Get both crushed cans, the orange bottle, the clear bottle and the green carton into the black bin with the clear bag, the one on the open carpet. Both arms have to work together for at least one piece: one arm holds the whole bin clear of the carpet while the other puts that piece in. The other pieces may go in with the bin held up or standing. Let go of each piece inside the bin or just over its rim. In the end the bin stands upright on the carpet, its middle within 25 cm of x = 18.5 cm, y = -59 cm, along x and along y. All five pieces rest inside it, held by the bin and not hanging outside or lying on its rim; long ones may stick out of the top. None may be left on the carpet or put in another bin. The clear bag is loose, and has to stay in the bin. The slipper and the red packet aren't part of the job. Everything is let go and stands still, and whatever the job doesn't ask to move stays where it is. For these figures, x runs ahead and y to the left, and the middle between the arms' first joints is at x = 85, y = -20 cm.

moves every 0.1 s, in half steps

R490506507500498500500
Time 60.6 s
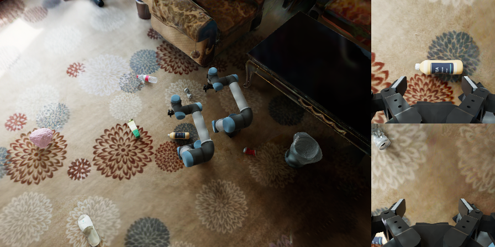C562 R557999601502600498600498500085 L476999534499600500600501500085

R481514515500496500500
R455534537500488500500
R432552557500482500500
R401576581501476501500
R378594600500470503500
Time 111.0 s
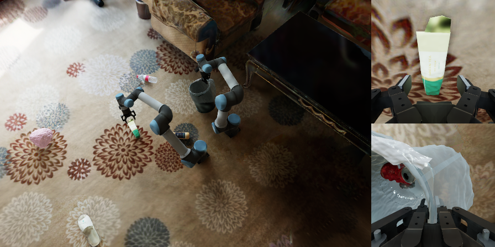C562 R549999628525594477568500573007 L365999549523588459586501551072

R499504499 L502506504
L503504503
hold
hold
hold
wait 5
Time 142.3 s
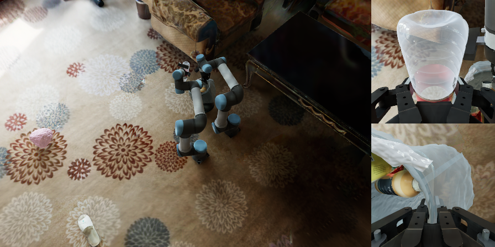C562 R549999628525594476568500573007 L498970629523570568594502467058

L688488390503468426490
L679538391501472433490
L646590406501482452490
L615626419500488467490
L582634437501494482490
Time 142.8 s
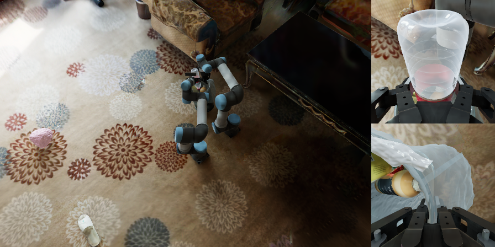C562 R549999628525594476568500573007 L522977614534560572594473479058

L559630451500498492490
L540604466
L529578475
L519550485
L512528492
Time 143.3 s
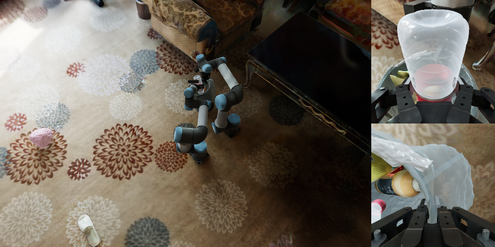C562 R549999628525594476568500573007 L528992609535560572593470480058

L508514497
L504506498
L504504498
hold
hold
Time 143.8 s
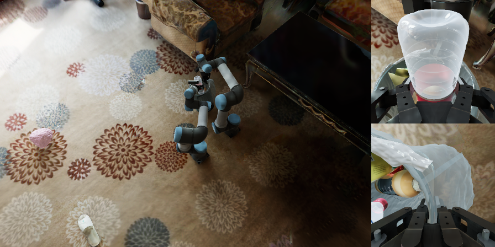C562 R549999628525594476568500573007 L529993608535560572593470480058

hold
hold
hold
hold
L499498501500498500528
L499498501500498500528
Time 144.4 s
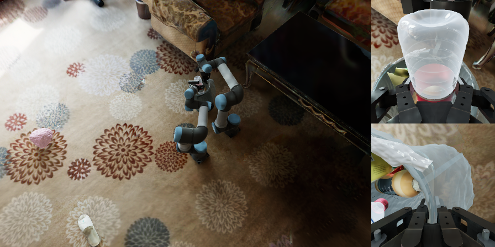C562 R549999628525594476568500573007 L529993608535559573593470480058

L499498501500500500528
L500498500500500500528
L495490493500500500527
L492484485500500500515
L481460464
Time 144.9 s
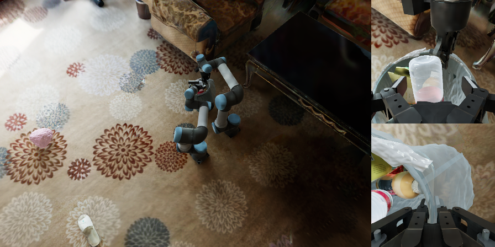C562 R549999628525594476568500573007 L529992607534560573593470480085

L472438445
L453414416499500501500
L436394395496500502500
R507500501 L409398381485500508500
R516500501 L386408373472500512500
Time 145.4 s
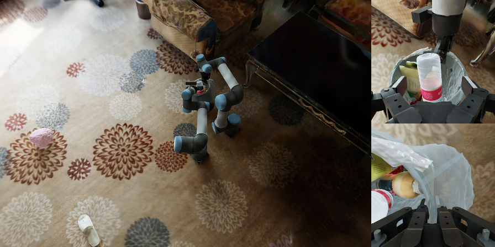C562 R549999628525594476568500573007 L521981595534562571594471481085

R540500504501498501493 L370436381461500519500
R563498509 L364460391454500520500
R597498513503496506493 L374480409456500522500
R625498517503496506493 L386492426458500519500
R656498519505496507493 L411498446467500516500
